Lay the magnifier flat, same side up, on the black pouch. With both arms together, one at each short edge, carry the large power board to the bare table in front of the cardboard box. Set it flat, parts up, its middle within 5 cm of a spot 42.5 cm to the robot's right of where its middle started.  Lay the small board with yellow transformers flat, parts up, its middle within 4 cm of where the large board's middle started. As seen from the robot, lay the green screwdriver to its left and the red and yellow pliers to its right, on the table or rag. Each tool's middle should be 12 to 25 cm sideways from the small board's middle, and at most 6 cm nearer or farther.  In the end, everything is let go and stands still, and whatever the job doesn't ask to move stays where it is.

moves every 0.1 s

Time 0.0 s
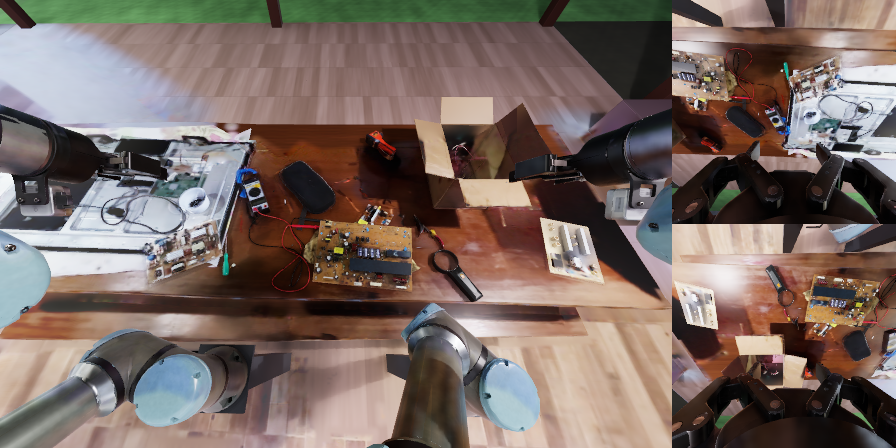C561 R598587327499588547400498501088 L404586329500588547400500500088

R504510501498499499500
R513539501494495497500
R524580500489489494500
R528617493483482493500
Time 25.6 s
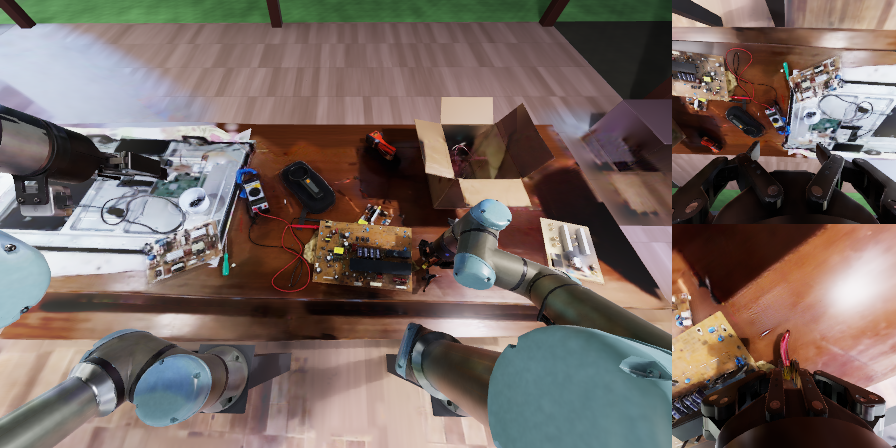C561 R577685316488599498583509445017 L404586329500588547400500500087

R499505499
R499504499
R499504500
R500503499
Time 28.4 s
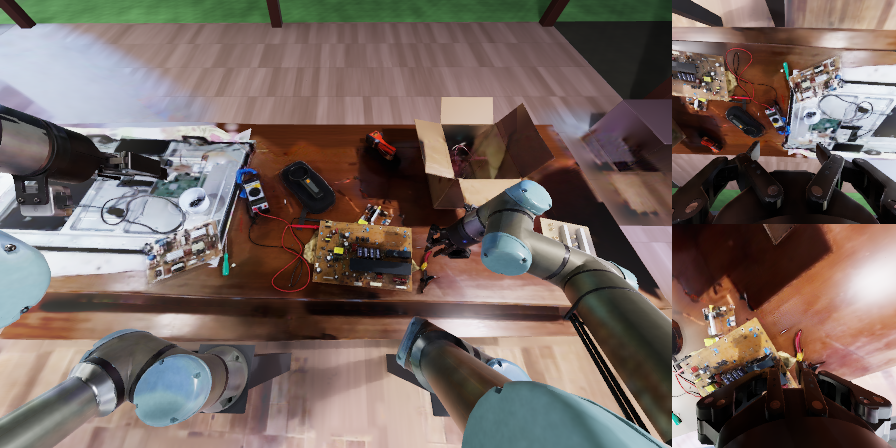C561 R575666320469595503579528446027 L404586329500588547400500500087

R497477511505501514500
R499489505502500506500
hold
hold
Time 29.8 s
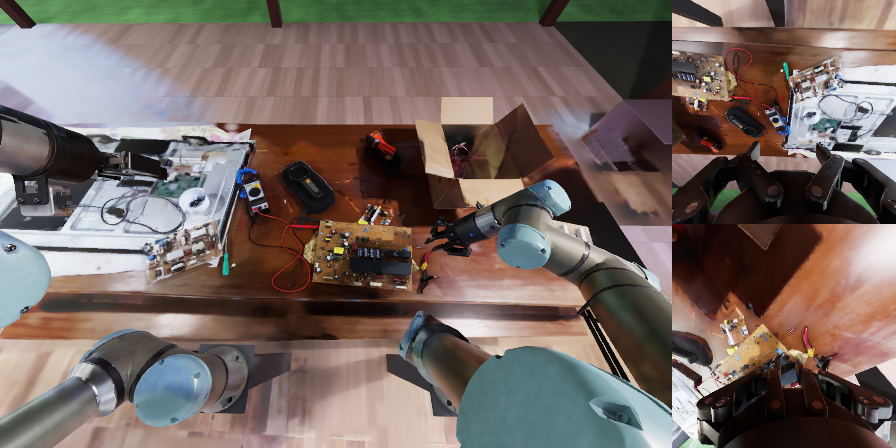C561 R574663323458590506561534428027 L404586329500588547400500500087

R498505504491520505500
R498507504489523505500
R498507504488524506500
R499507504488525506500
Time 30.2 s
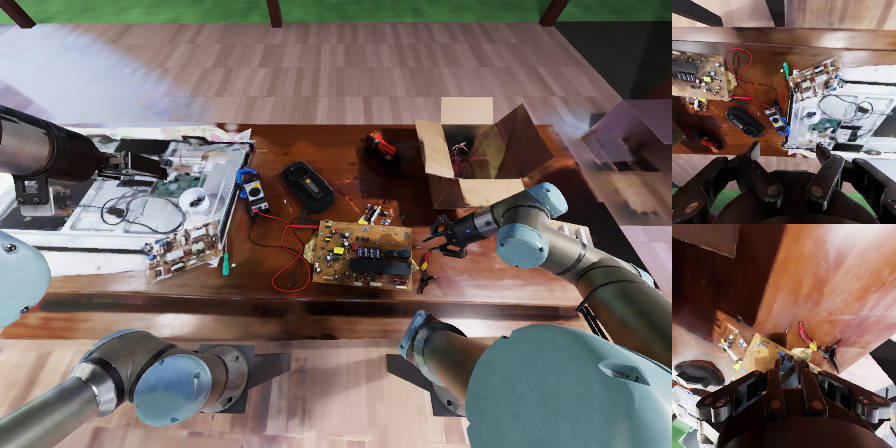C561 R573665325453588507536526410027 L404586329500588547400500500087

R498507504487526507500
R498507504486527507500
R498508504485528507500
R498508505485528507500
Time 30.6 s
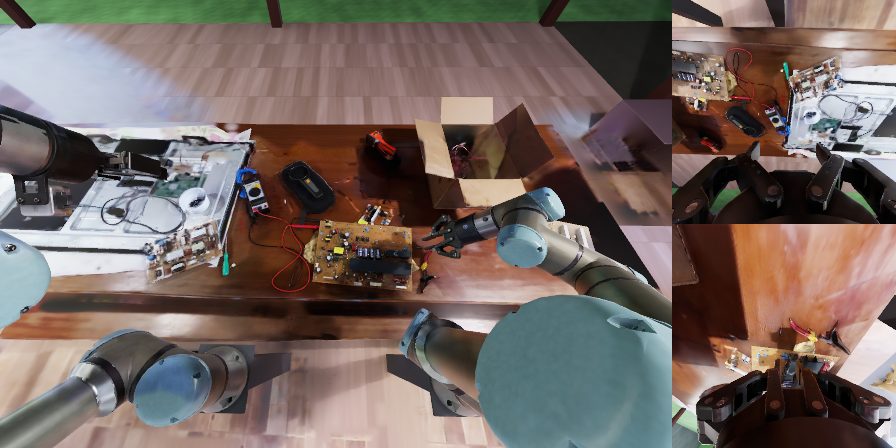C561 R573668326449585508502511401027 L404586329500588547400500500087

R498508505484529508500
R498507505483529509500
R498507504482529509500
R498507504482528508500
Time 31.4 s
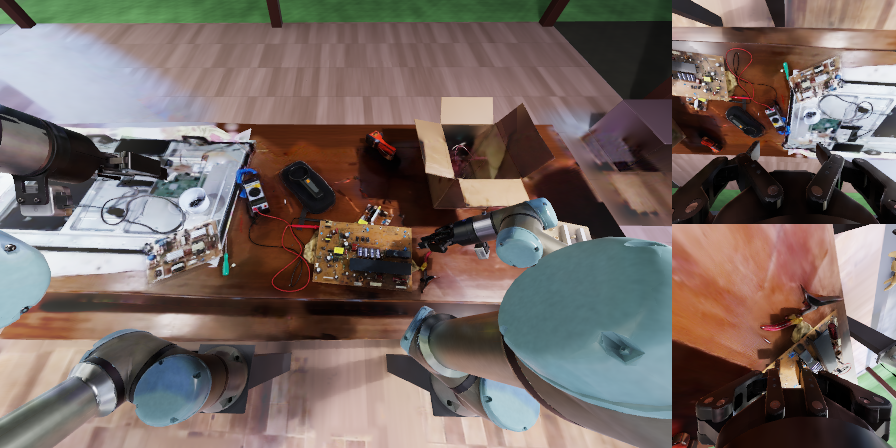C561 R571673330438578511441464428027 L404586329500588547400500500087

R498506504483525508500
R498506504483523508500
R499505504484522507500
R500505503484520508500
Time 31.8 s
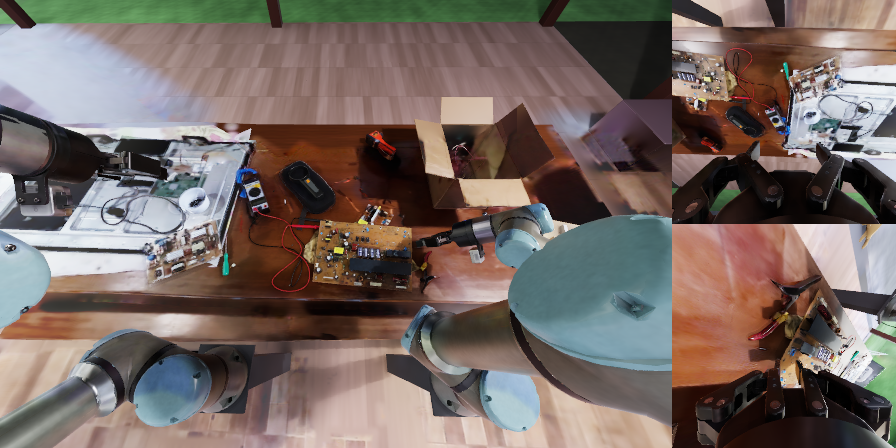C561 R571675331434574513429445457027 L404586329500588547400500500087

R500504503485519507500
R499505503486518507500
R499504503488516506500
R500503502490513505500
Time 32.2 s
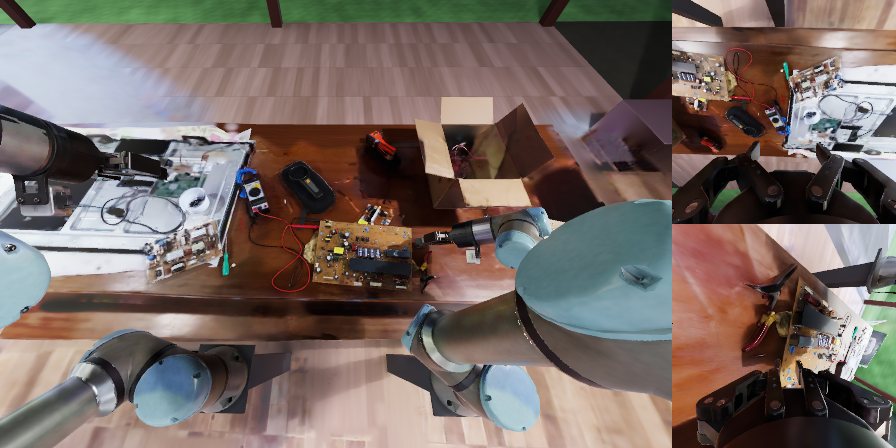C561 R570676332432571515427434483027 L404586329500588547400500500087

R500502502491511504500
R500502502493509503500
R500502501495507503500
R500501500497504502500
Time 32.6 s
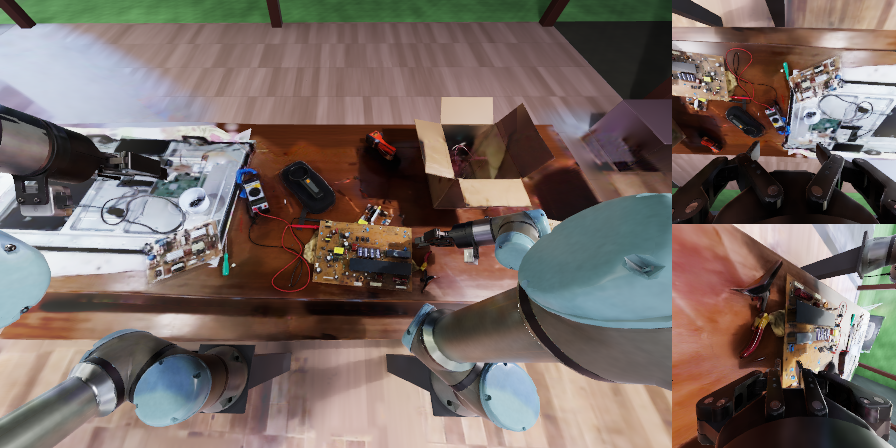C561 R570677332431570517429430496027 L404586329500588547400500500087

hold
hold
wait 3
L502502502
L509507508499501498500
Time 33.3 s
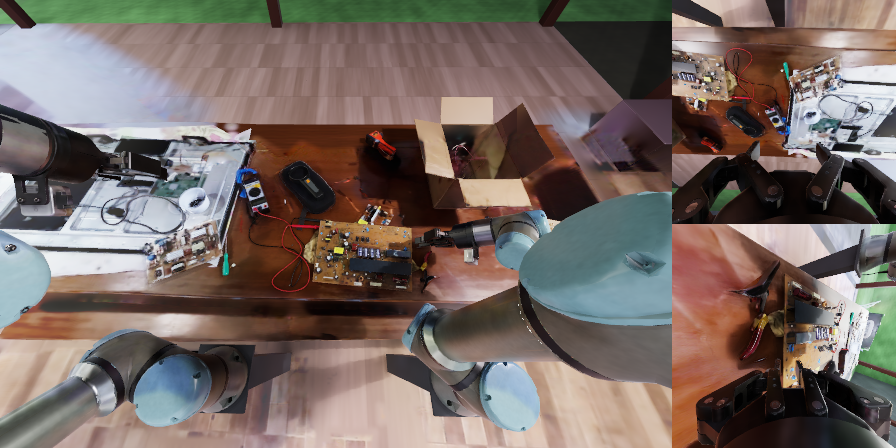C561 R570677332430570517429430497027 L405586330500588547400501500087

L519515518499502496500
L529524527497503493500
L538533534497504491500
L546541538496505489500
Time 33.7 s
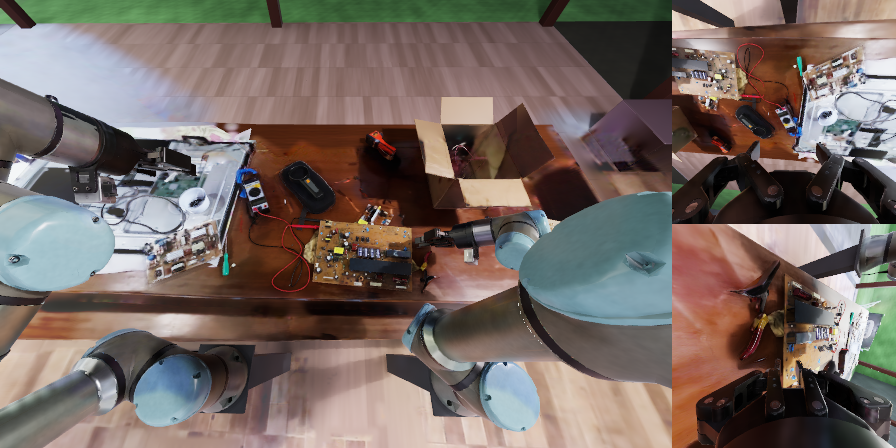C561 R570677332430570517429430497027 L414593338508589545400508503087

L552549540496505488500
L556556539494506487500
L559562536494506486500
L560567531493507485500
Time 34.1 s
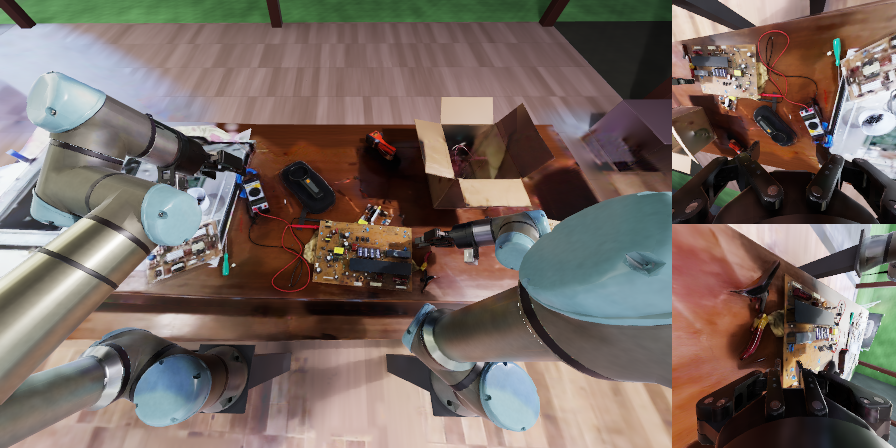C561 R570677332430570517429430497027 L436615353528588538404526510087

L560570524493507484500
L558572516493508483500
L555572507493508483500
L550571498492508484500
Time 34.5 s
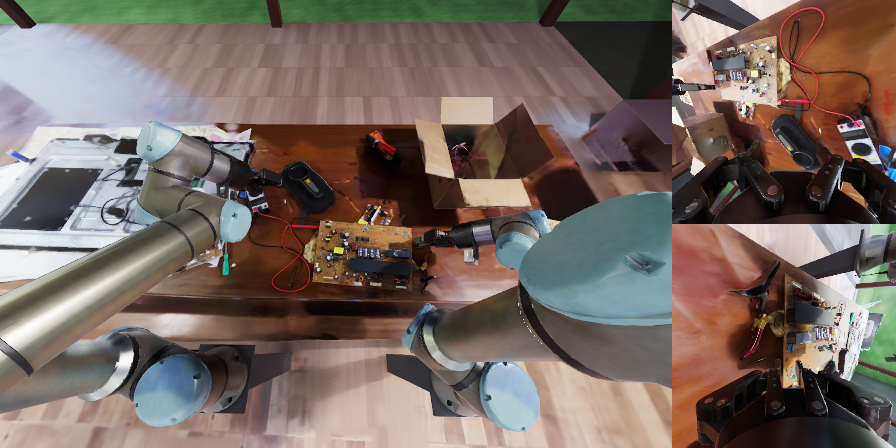C561 R570677332430570517429430497027 L454637359547584528412544515087

L545567490492507484500
L540562483492507484500
L535556477492507485500
L530549473492507487500
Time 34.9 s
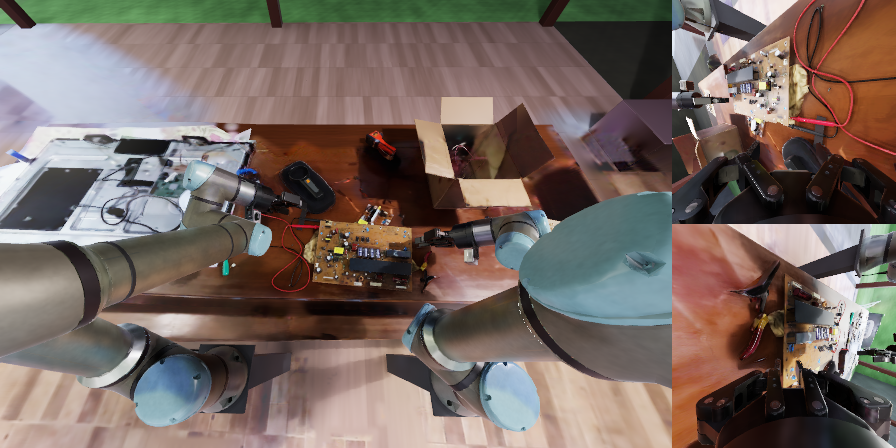C561 R570677332430570517429430497027 L471662353566574514425564518087

L524542470493506488500
L519535470494505489500
L514528472495505490500
L511522476496504492500
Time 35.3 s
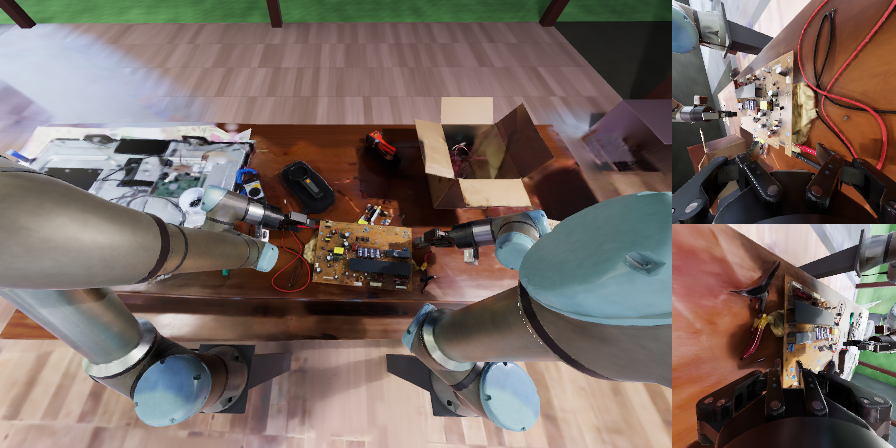C561 R570677332430570517429430497027 L477673344575565505435574517087

L507515481497503494500
L504509488498502497500
L502504494
L501501498
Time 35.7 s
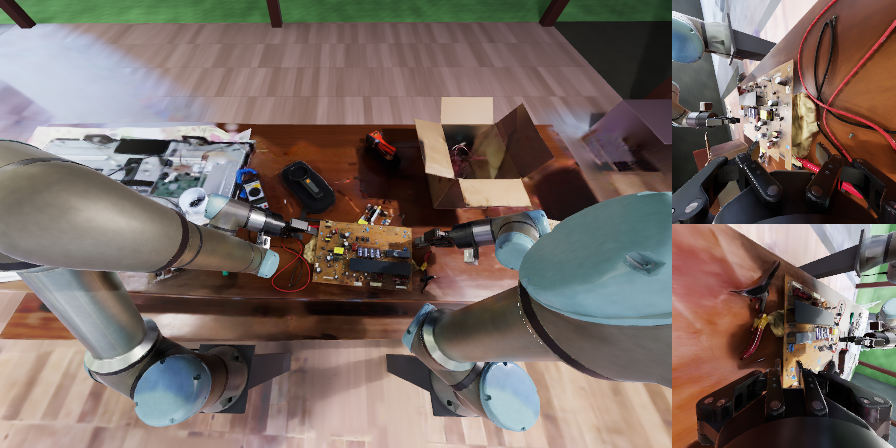C561 R570677332430570517429430497027 L479677339579561501439578517087

hold
hold
hold
R498504501 L502504500500500500460
R496508502 L504507501500500500460
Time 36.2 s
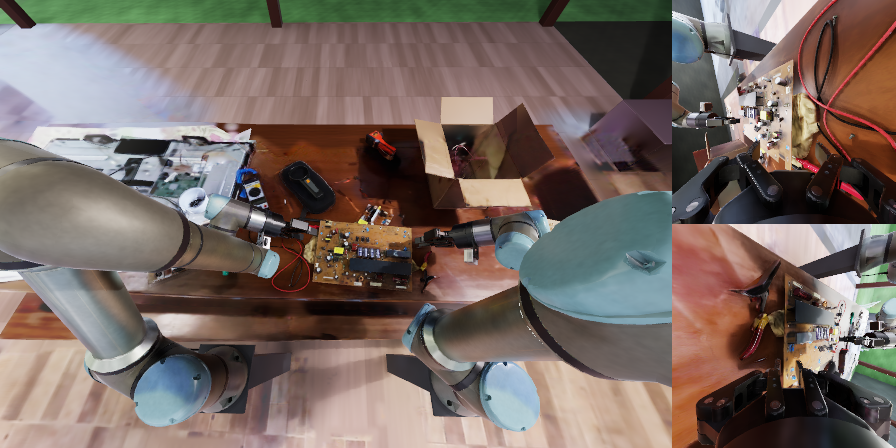C561 R570678333430570517429430497027 L479678339579561501439578517077

R495511502 L505510501500500500460
R494511502 L505510502500500500460
R494511502 L505510502500500500472
R493510502 L506510502500500500480
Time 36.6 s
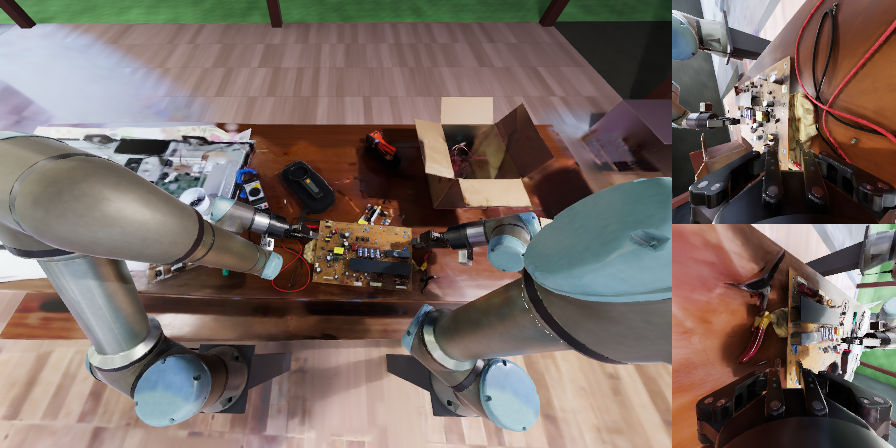C561 R568682333430570517429430497027 L481681339579561500439578517026

R493507502 L508510501500500500495
R492504501 L509509501
R491502501 L510506500
R491501501 L510502500
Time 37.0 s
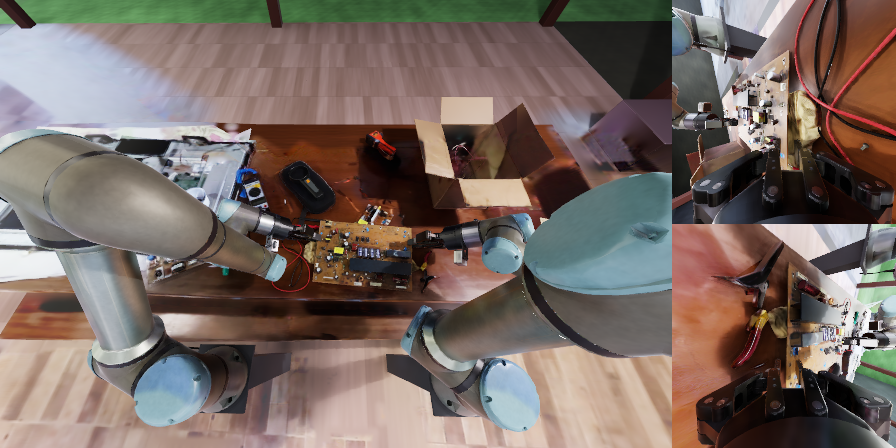C561 R566683334430570517429430497027 L484684339579561500439578517024

R491500501 L511501499
R491500501 L511500500
R494500500 L508500500
R496500500 L504500501
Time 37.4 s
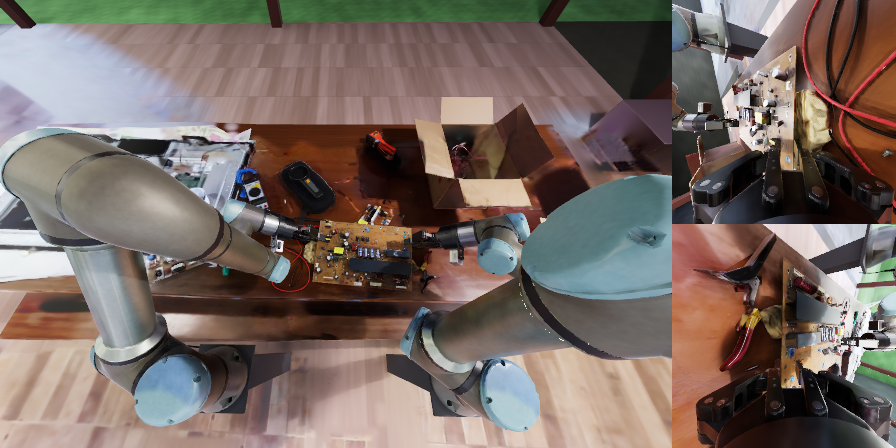C561 R563683334430570517429430497027 L487684339579561500439578517024

R499500500500501500473 L501500501500500499476
R499500500500501500473 L500500501500500499476
R500499500500500500473 L500500500500500500478
R498499499500500501484 L501499500500501500485
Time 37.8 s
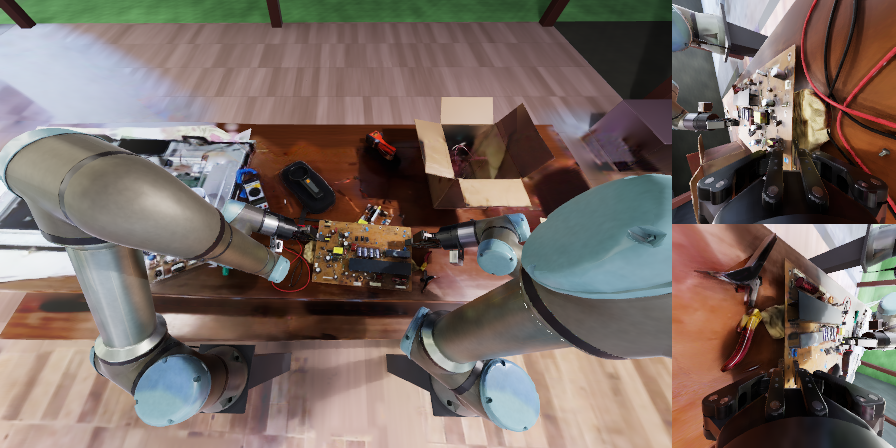C561 R563683334431570517429430498016 L487684339579561500440578517015

R502499500500500500483 L499500500500500500485
R501499500500500500485 L499499500500500500485
R501495500500500500485 L499495500
R501492500501500500485 L499492501
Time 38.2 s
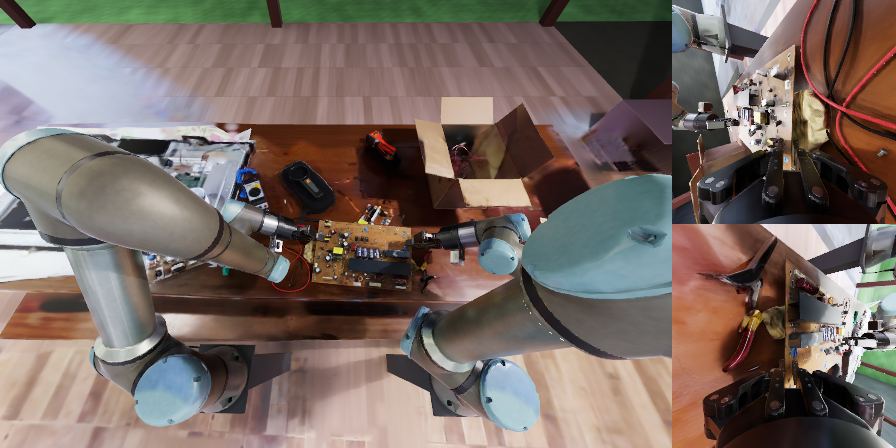C561 R564683334430570517429430498015 L487683339579561500440578517015

R501484501 L499484501
R501479501 L499479501
R501476501 L500476500
R501477501 L500478500
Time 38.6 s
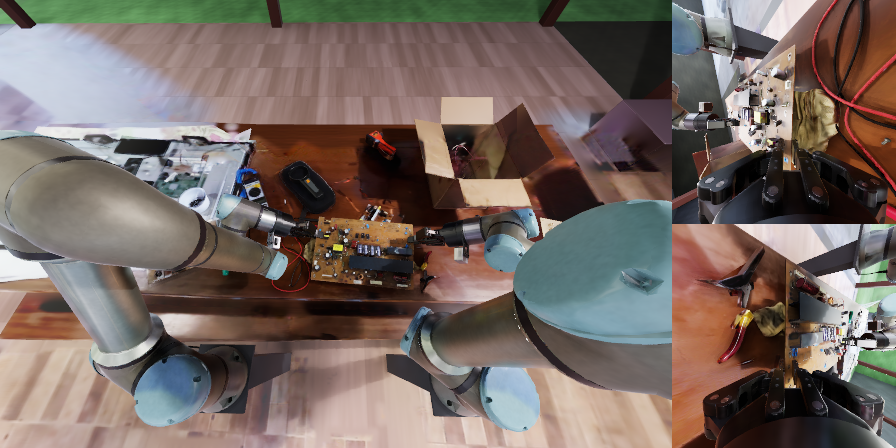C561 R564677334430570517429430497015 L487677339579561500440578517015

R501486501 L499486500
R501493501 L499494501
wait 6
R507499501 L506500500
R513499501 L512500500
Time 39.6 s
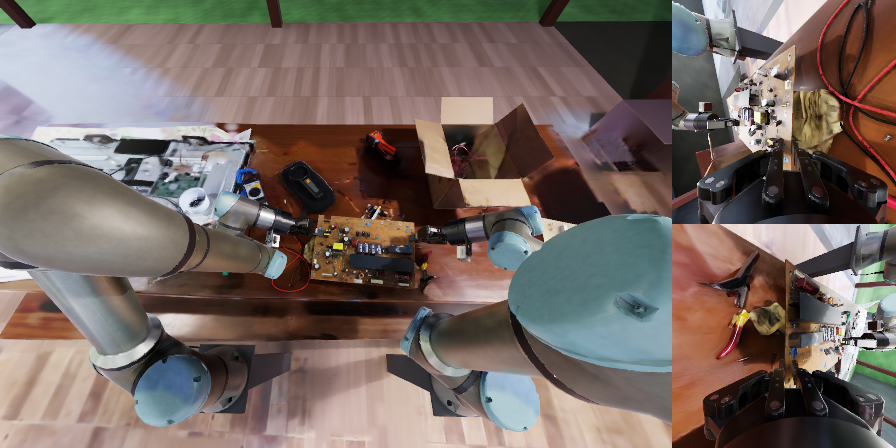C561 R565673334430570517429430497015 L488674339579561500440578517015

R518499500 L517500500
R518500500 L516500500
R513500500 L511500500
R513500500 L511500500
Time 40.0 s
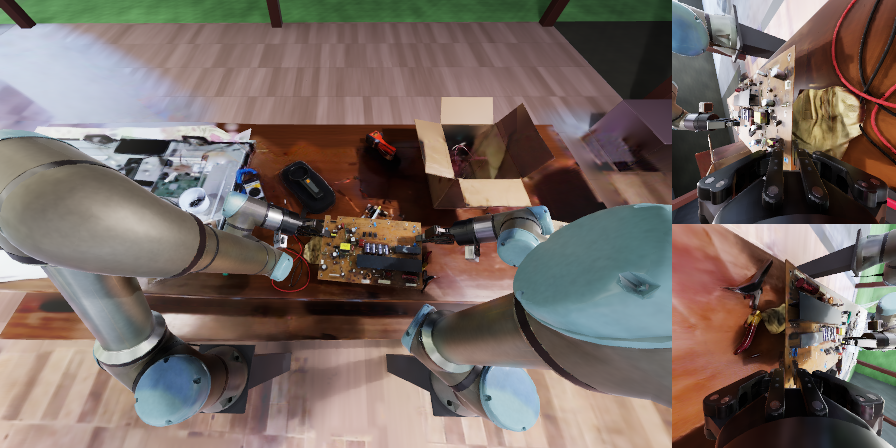C561 R570673333430570517429430497015 L493674338579561500440578517015

R514500500 L513500501
R518500500 L517500501
R518500500 L517500500
R518500500 L517500500
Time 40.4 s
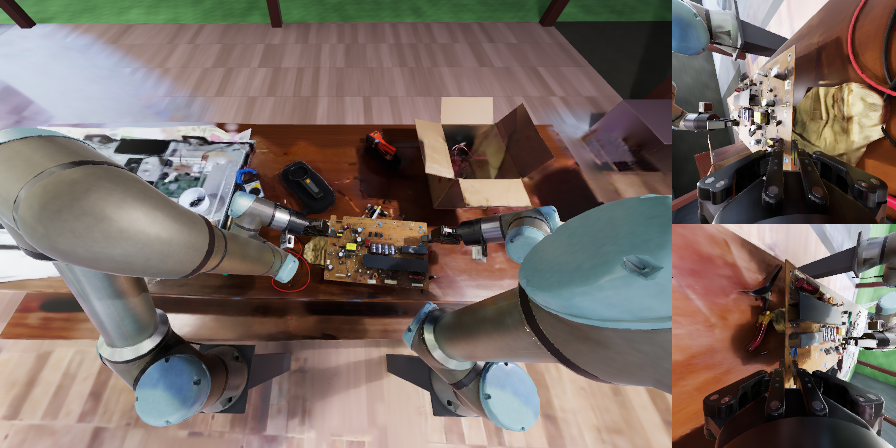C561 R575673333430570517429430497015 L498674338579561500440578517015

R518500500 L517500500
R518500500 L517500500
R515499499 L514500500
R515499499 L514500500
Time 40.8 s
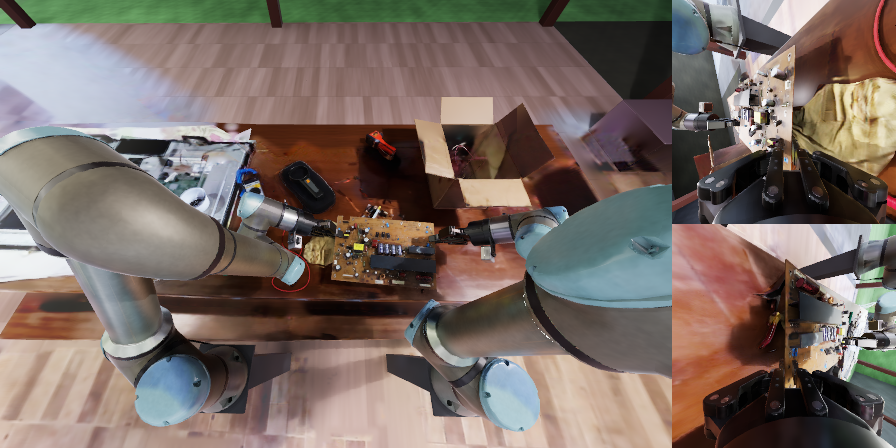C561 R581673333430570517429430497015 L504674338579561500440578517015

R515500500 L514500500
R517500500 L516501500
R518500500 L517501500
R518499499 L517500500
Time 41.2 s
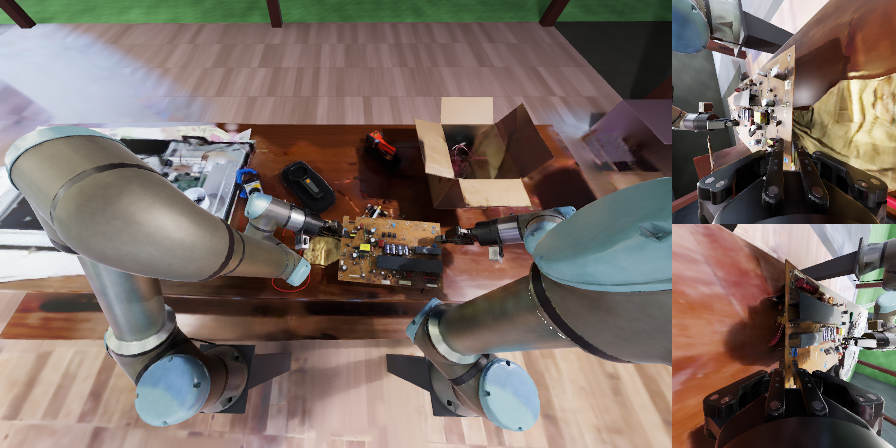C561 R587673333430570517429430497014 L509674338579561500440578517015

R518500500 L517500500
R517500500 L516500500
R516500500 L515501500
R516500499 L515500500
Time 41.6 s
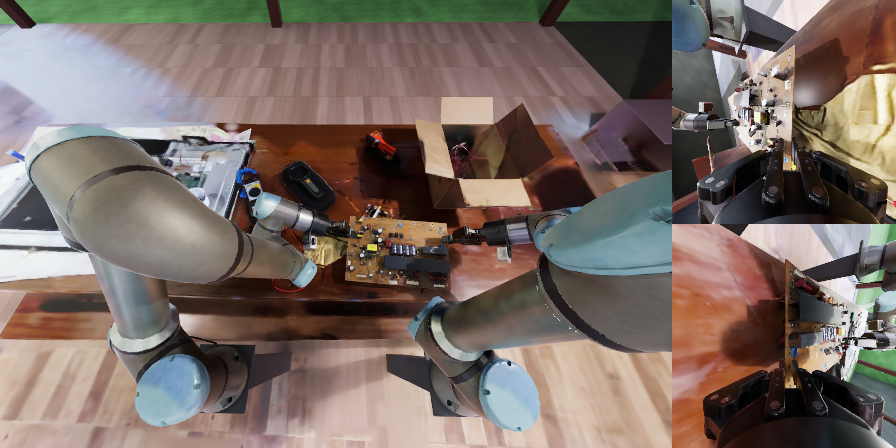C561 R592673333430570517429430497014 L515674337579561500440578517015

R517500499 L516500500
R518500500 L517500500
R518500500 L517500500
R518500500 L517500500
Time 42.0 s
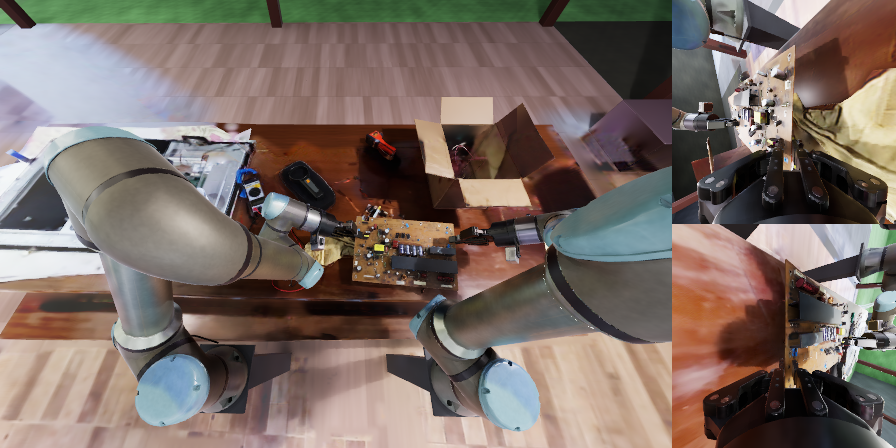C561 R597674332430570517429430497014 L520674337579561500440578517015

R518500499 L517500500
R518500499 L517500500
R516500499 L516501500
R516500500 L516501500
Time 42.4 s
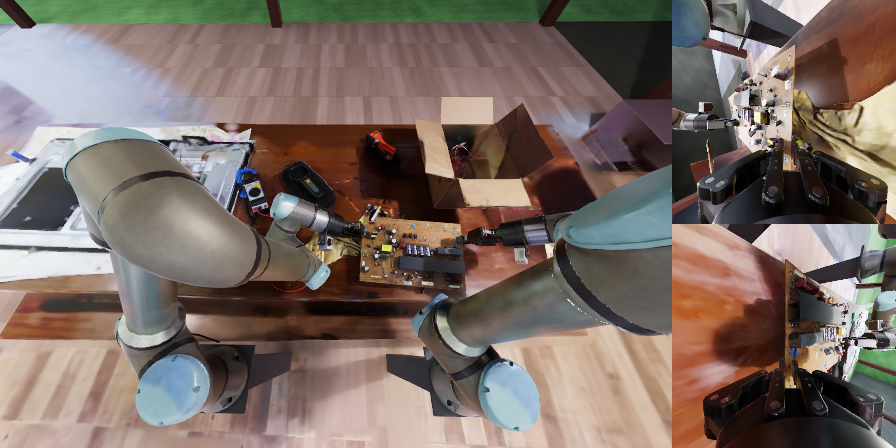C561 R604674332430570517429430497014 L527674337579561500440578517015

R517500500 L516500500
R518500499 L517500500
R518500499 L517500500
R517500499 L517501500
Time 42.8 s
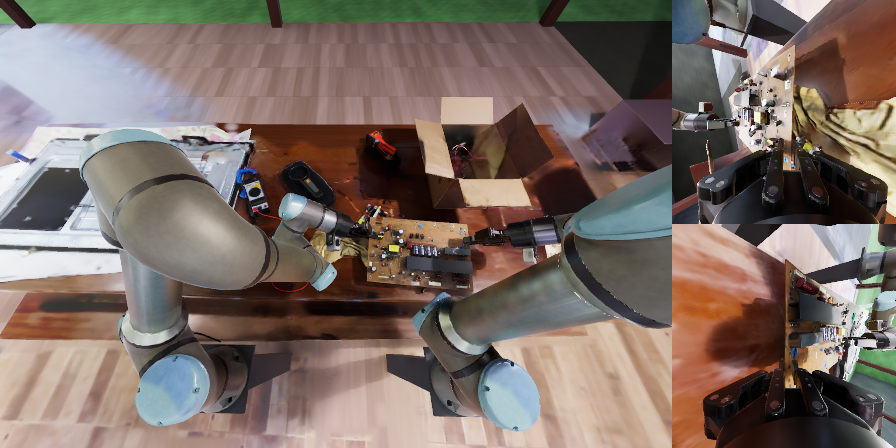C561 R610674332430570517429430497014 L533674337579561500440578517015

R517500500 L516500500
R517500499 L517500500
R516500499 L515500500
R516500499 L516501500
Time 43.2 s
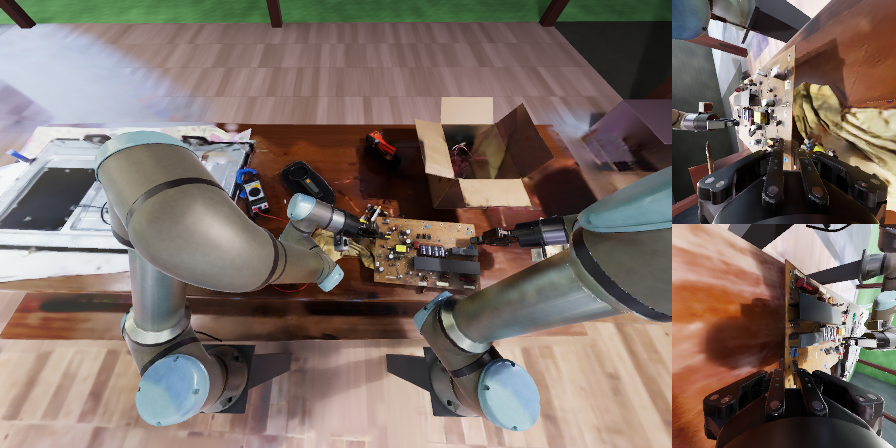C561 R615674332430570517429430497014 L538674336579561500440578517015

R516500499 L516501500
R518500499 L517500500
R517500499 L517500499
R517500499 L517500499
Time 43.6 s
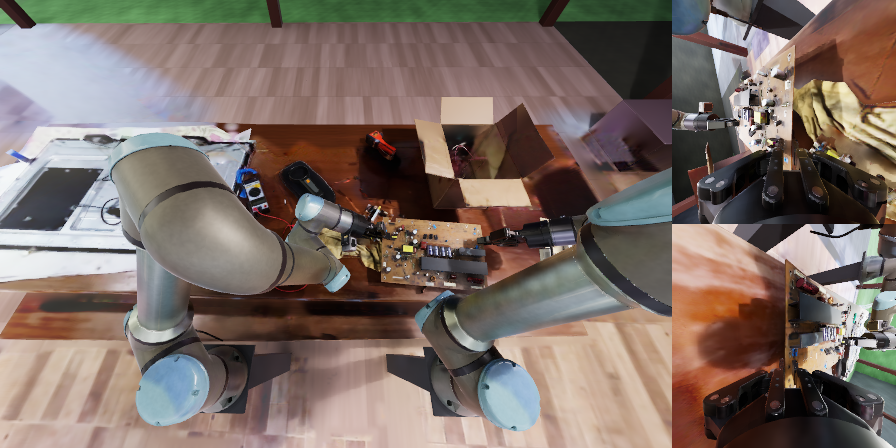C561 R621674331430570517429430497014 L544674336579561500440578517015

R518500499 L517501500
R518500499 L517501500
R516500499 L515501500
R516500499 L515500499
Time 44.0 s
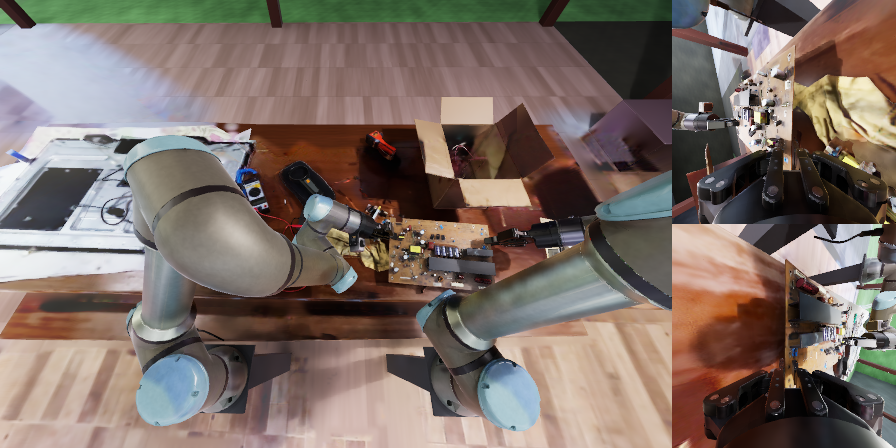C561 R627674331430570517429430497014 L550674336579561500440578517015

R516500499 L516500500
R518500499 L517500500
R518500500 L517501500
R517500499 L517501499
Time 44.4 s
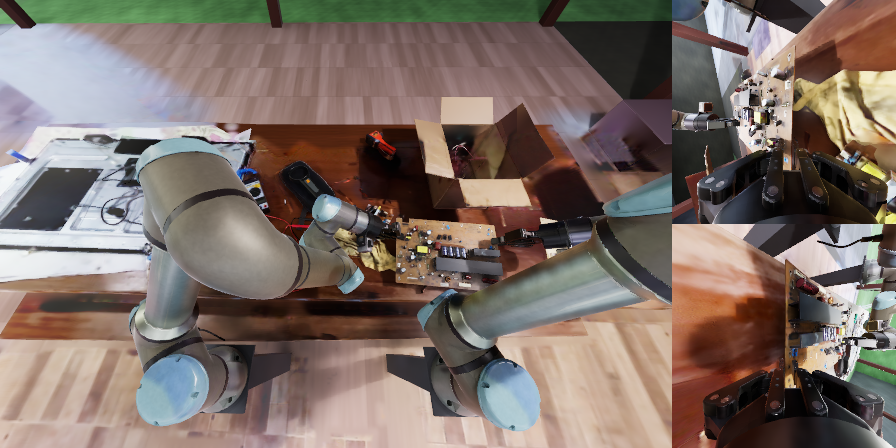C561 R633674331430570517429430497014 L556674336579561500440578517015

R518500499 L517501500
R518500499 L517501499
R516500499 L516500500
R516500499 L516501500
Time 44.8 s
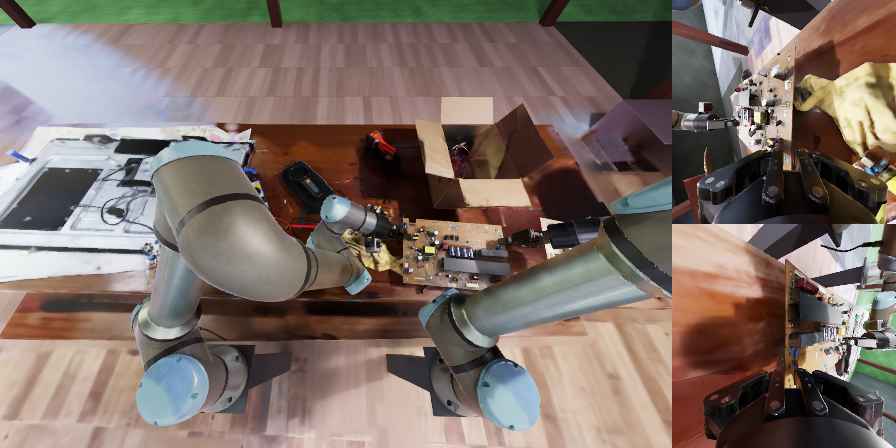C561 R639674330430570517429430497014 L562675335579561500440578517015

R516500499 L516500500
R517500499 L517501499
R517500499 L517500499
R517500499 L517501500
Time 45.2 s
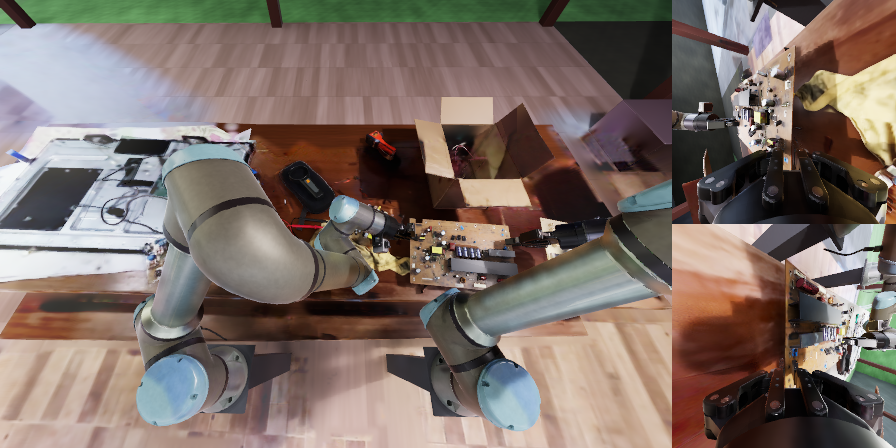C561 R645674330430570517429430497014 L567675335579561500440578517015

R517500499 L517501500
R517500499 L517501499
R516500499 L516500499
R516500499 L515500499
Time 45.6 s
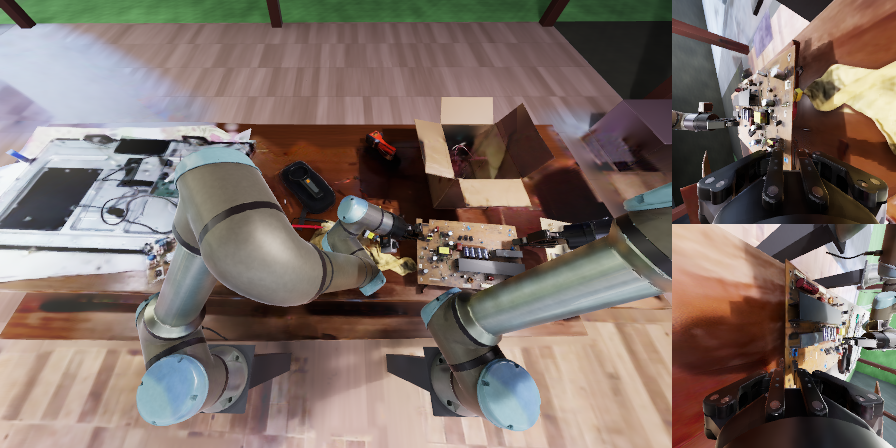C561 R650674330430570517429430497014 L573675335579561500440578517015

R516500499 L516500500
R517500499 L517501500
R518500499 L517501500
R517500499 L517501499
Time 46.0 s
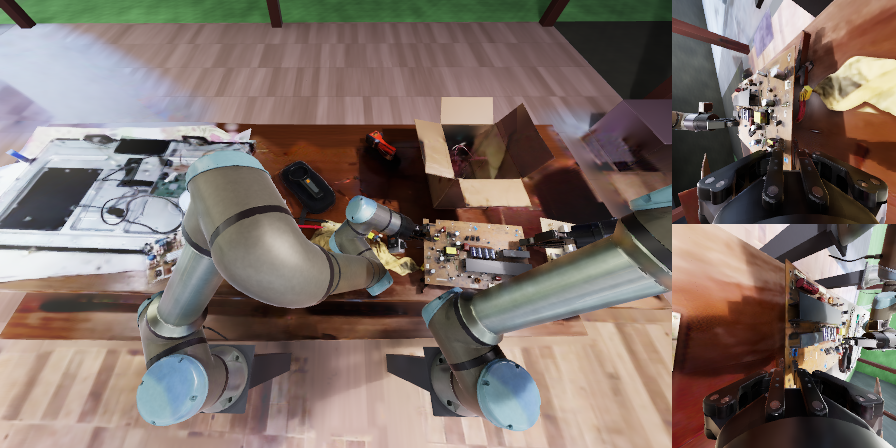C561 R656674330430570517429430497014 L579675334579561500440578517015

R517500499 L517501499
R517500499 L517501499
R516500499 L516501500
R516502499 L516502500
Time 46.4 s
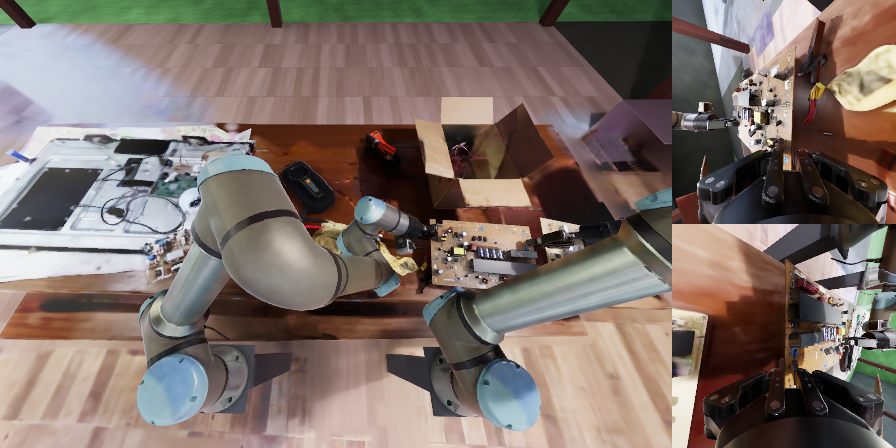C561 R661674329430570517429430497014 L584675334579561500440578517015

R516503499 L516504500
R516504499 L516505499
R516504499 L516505499
R516505499 L516505499
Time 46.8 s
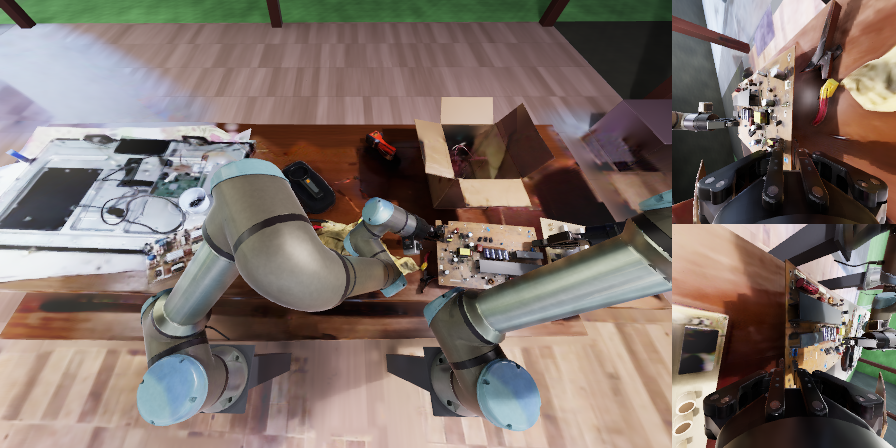C561 R668676329430570517429430497014 L590676334579561500440578517015

R517505499 L517505499
R517504499 L517505499
R512502499 L512503500
R509506499 L509506500
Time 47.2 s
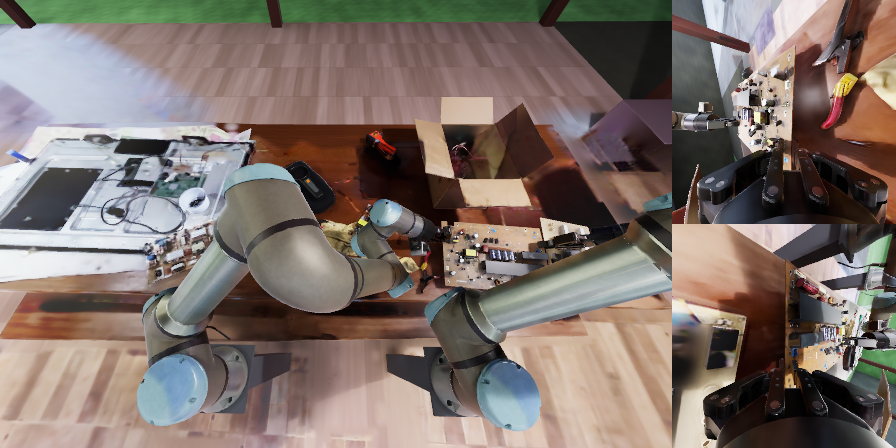C561 R673677329430570517429430497014 L595678334579561500440578517015

R507510499 L507511500
R509514499 L509515500
R508512499 L509513500
R505510500 L506510500
